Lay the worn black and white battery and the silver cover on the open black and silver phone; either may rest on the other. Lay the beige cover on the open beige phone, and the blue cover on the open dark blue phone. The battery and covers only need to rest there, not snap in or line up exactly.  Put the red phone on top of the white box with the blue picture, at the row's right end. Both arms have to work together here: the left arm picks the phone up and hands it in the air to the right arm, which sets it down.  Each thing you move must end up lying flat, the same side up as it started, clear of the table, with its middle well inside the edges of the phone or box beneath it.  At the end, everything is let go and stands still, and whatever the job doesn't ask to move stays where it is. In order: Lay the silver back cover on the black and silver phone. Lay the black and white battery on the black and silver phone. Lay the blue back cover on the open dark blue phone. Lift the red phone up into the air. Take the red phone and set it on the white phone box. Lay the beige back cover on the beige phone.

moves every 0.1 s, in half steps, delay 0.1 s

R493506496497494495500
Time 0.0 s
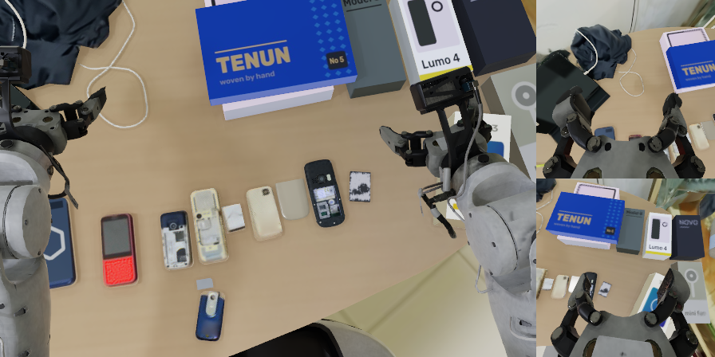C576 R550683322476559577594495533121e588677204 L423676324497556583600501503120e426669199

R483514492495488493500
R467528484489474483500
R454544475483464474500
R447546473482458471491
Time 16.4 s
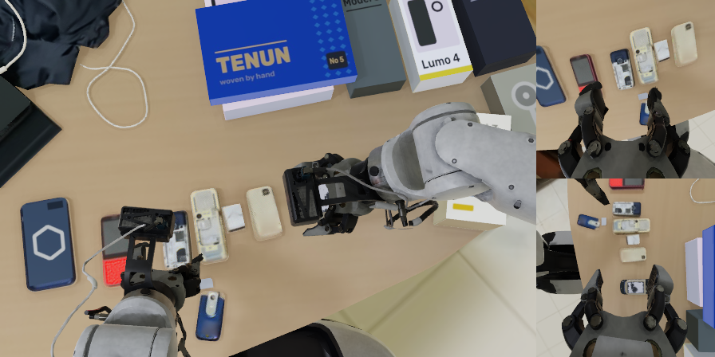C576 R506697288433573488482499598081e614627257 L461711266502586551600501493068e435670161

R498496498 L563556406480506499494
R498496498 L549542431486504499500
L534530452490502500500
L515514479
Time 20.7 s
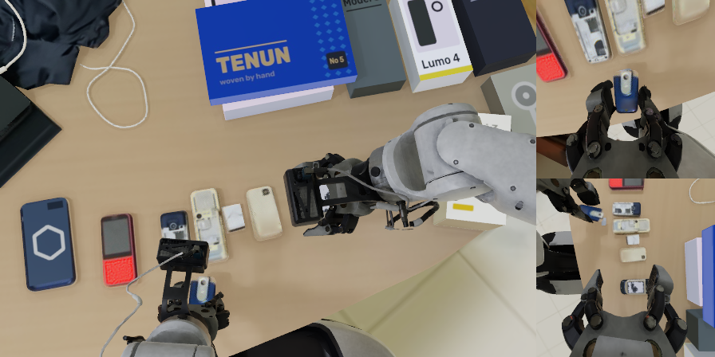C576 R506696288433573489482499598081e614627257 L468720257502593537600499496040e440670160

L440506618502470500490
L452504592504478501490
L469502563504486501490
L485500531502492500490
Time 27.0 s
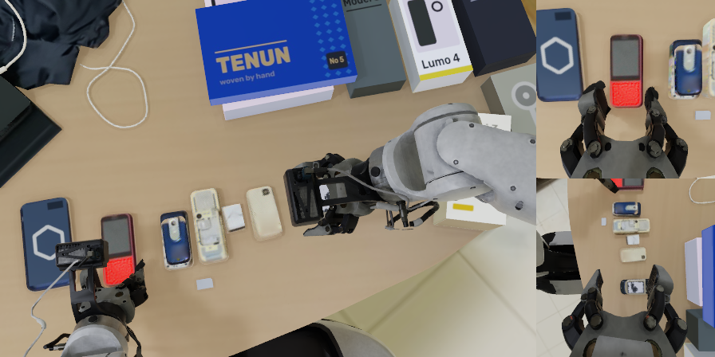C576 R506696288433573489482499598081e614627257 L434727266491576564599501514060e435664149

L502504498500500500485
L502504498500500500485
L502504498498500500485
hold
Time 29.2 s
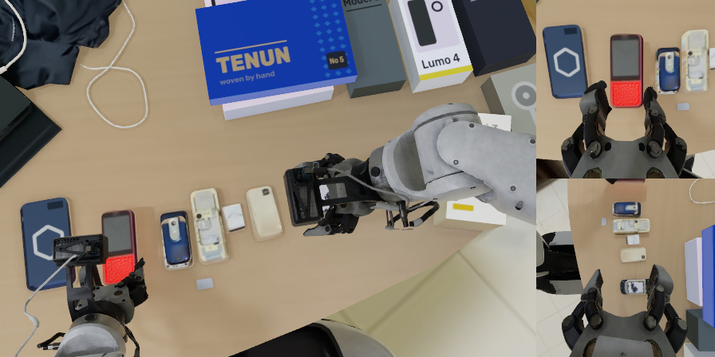C576 R506696288433573489482499598081e614627257 L438717267495578563600500508058e432664149

L564452533504560501490
L570454535504566501490
L568458536506566501490
L570464535504564501490
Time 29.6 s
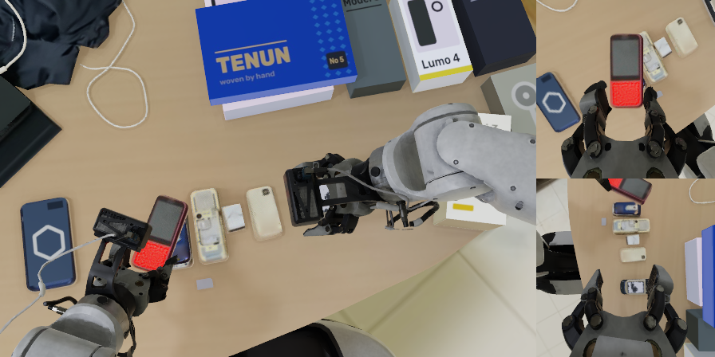C576 R506696288433573489482499598081e614627257 L453709271524577559593499463058e421664158

L570468535503566503490
L570470537504566501490
L569474538504564501490
L569478538504564501490
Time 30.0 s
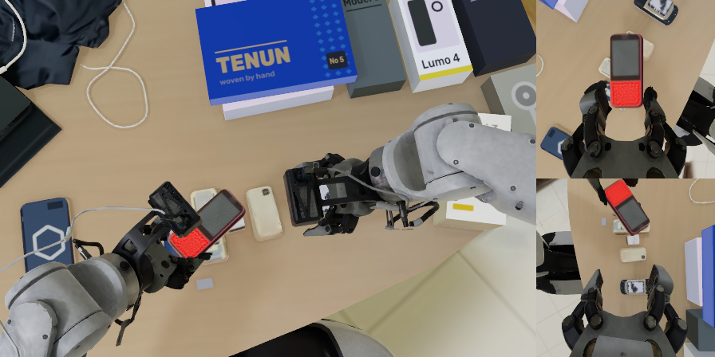C576 R506696288433573489482499598081e614627257 L469705276549577540564499423058e413664177

L568482534504562501490
L564486533504558501490
L547490527502542500490e486468595
L530490521502526500490e478464571
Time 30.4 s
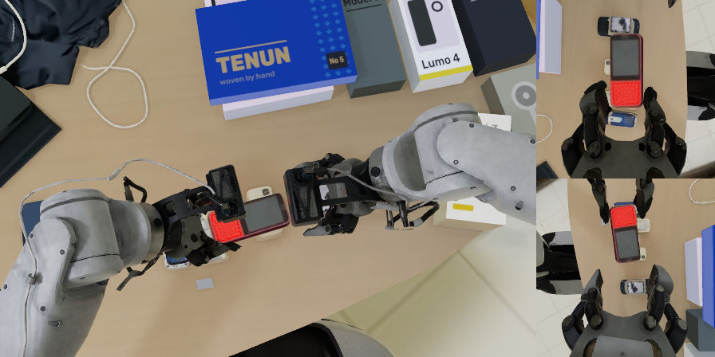C576 R506696288433573489482499598081e614627257 L482703281562577516526499403058e413663198

L510496510502514500490
L505494505
L502496502
L502494502
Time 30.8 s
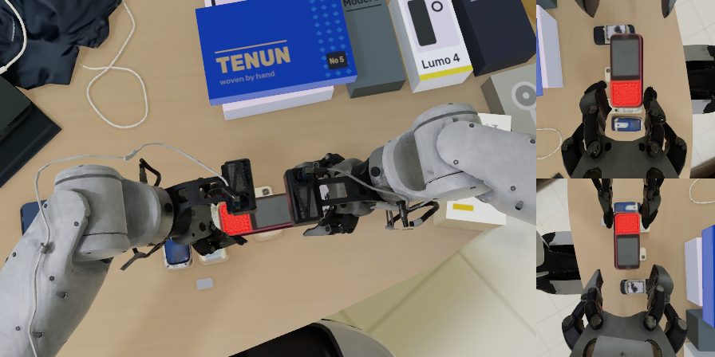C576 R506696288433573489482499598081e614627257 L484703283563577511518500402058e411659206

L502494502
L502494502
L502494502
L502494502
L502494502
L502496500
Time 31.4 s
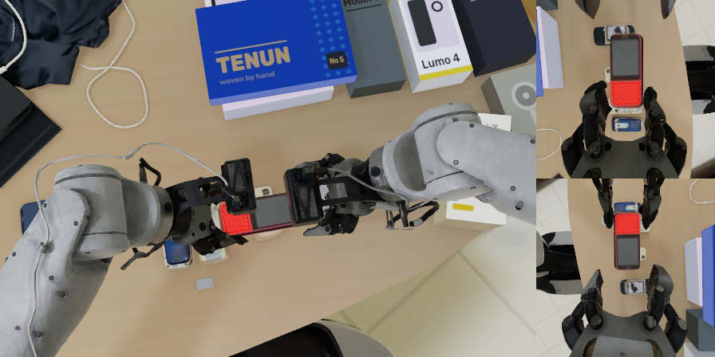C576 R506696288433573489482499598081e614628257 L485702283563577511517500401058e411659206

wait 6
R492512500
R484520498500498500500
R484522496
R488520499
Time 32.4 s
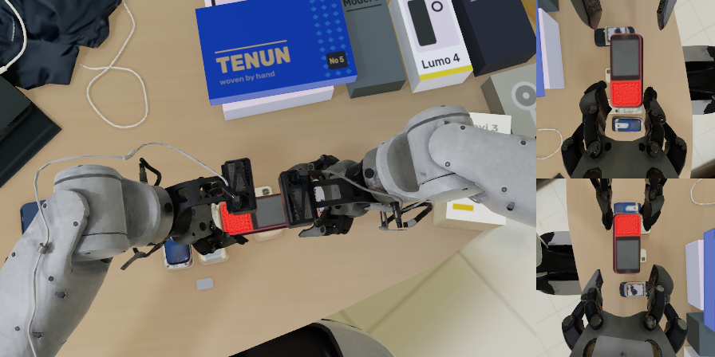C576 R504698287433573488481499598081e613629258 L485702283564576511517500402058e411659206

R490518500
R490516500
R490514500498498500500
R492514500
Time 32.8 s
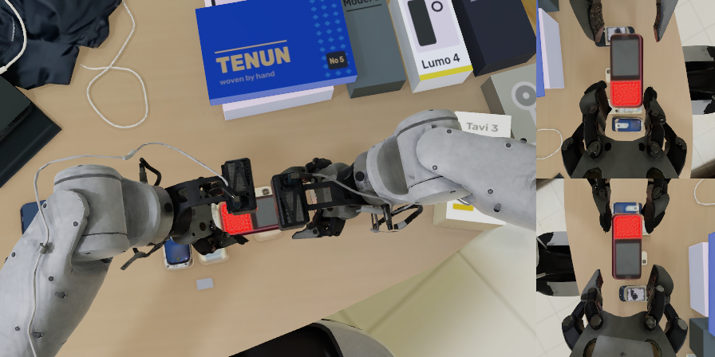C576 R501701287433573488481499598081e610630259 L485702283564576511517500402058e411659206

R492514500
R494510499
R498506500500500500460
R500504500500500498460
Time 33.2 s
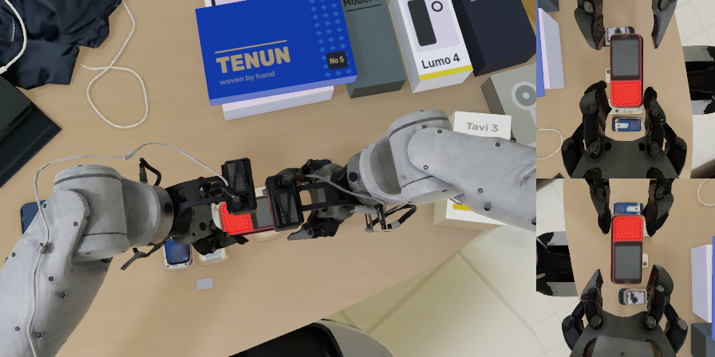C576 R500702287433573487480499598075e609631260 L485702283564576511517500402058e411659206

R502504500500502498471
R500502500500500500484
R500502500500500500484
R500502500500500500484
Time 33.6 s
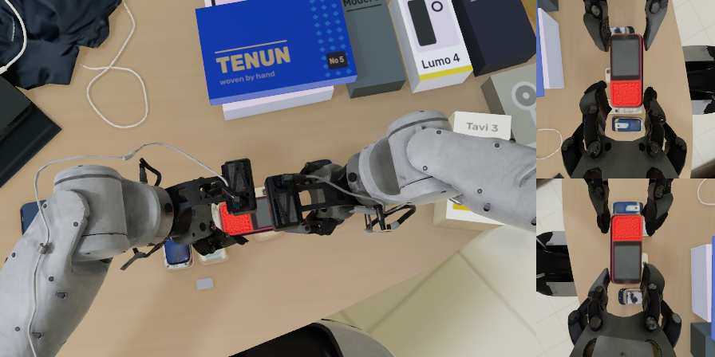C576 R500703287433573487480499598056e609631260 L485702283563576511517500402058e411659206

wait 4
L500498502500500500517
L500498502500500500517
L500500500500500502513
hold
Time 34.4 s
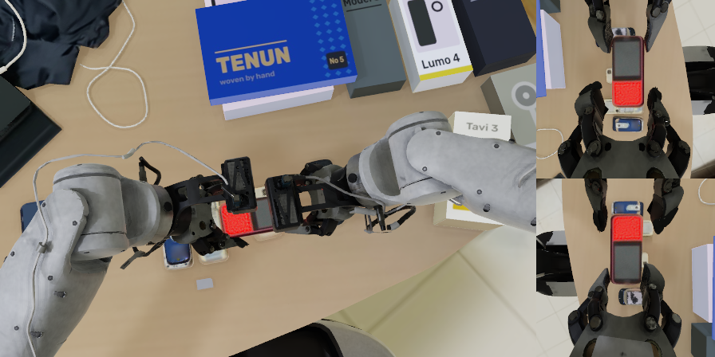C576 R500703287433573487480499598056e609631260 L485702284564576512518500402072e410659206

L501504496
L501504496
L501504496
R512500503 L501504496500500500534
R524500503 L501504496500500500534
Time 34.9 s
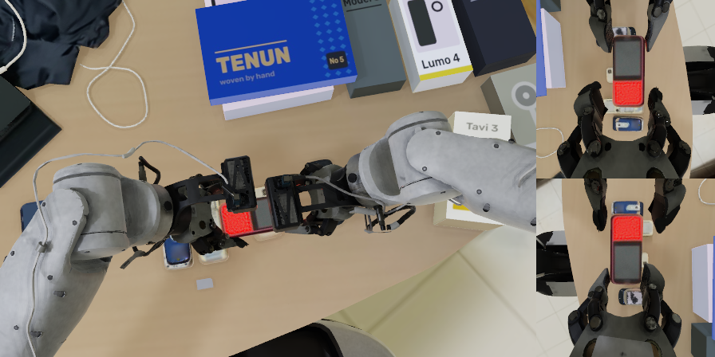C576 R500703287433573487480499598056e610631259 L485702284563577512518500402079e410659207

R551500510500510500490 L500502498500500500522e480482508
R570500510500518500490 L498502500500500500505e473474512
R586502510498538500490 L494502499
R588502508498556500490
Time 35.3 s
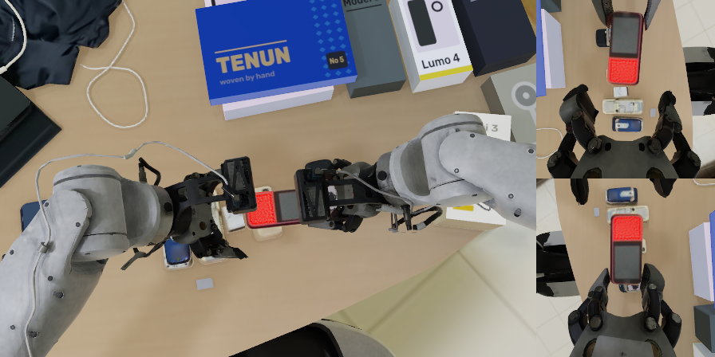C576 R512703290432574495492499600056e617629254 L485702283564576512518500402107e407656207

R592502503498560500490
R590500500498558500490 Le481478512
R590500502498560500490 Le476474515
R590502502498560500490 L496504499
